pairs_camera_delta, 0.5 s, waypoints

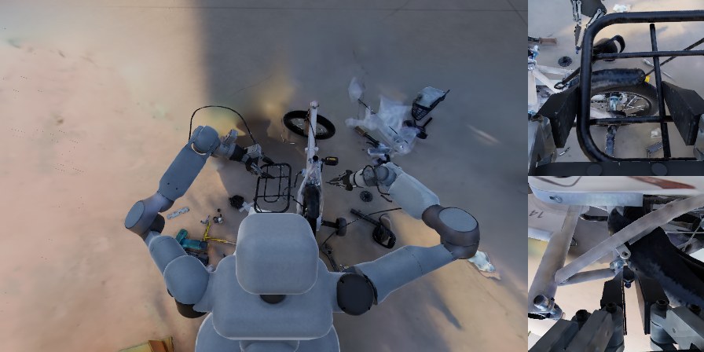R 315 31 1364, -58 12 81, -6 98 -19, 11. L 37 -20 1162, 84 39 37, -10 79 -61, 67. Camera 1565, 1 -51 -86

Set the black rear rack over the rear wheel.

R: position x=+0 y=+0 z=+0 rotation rx=+0.0 ry=+0.0 rz=-0.1 grip=-11 | L: position x=+121 y=-8 z=+1 rotation rx=-4.9 ry=+1.0 rz=+0.6 grip=-40
